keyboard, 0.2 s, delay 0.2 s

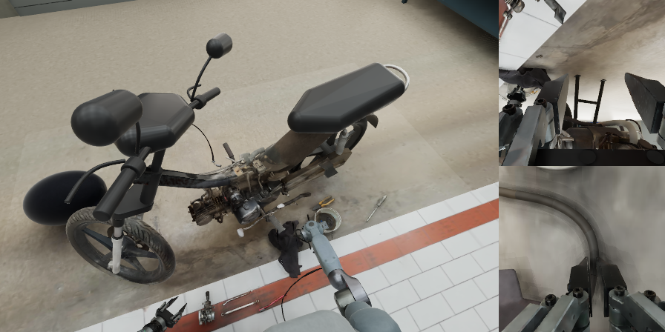R 339 1473 482, 9 96 26, 38 21 -90, 8. L -302 1253 107, 39 67 63, -85 1 52, 49. Camera 1493, 0 83 55, 100 0 0

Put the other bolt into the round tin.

R> x8
